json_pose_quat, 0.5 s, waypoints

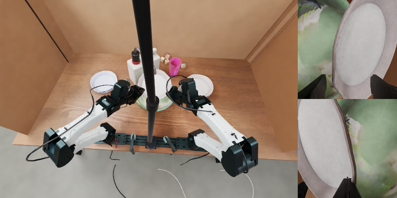R 248 -79 190, 54 55 -64, -16 -67 -72, 3. L 239 78 199, 65 -53 -54, 24 -53 81, 50. Camera -187 6 878, 49 3 -87, 7 -100 1
{"right": {"position": [0.248, -0.079, 0.190], "rotation": [0.359, -0.886, 0.185, -0.230], "gripper": 0.003}, "left": {"position": [0.239, 0.078, 0.199], "rotation": [0.402, 0.836, 0.267, 0.260], "gripper": 0.050}}

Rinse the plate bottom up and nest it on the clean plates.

{"right": {"position": [0.248, -0.080, 0.197], "rotation": [0.373, -0.876, 0.185, -0.243], "gripper": 0.000}, "left": {"position": [0.241, 0.078, 0.193], "rotation": [0.396, 0.837, 0.273, 0.261], "gripper": 0.040}}
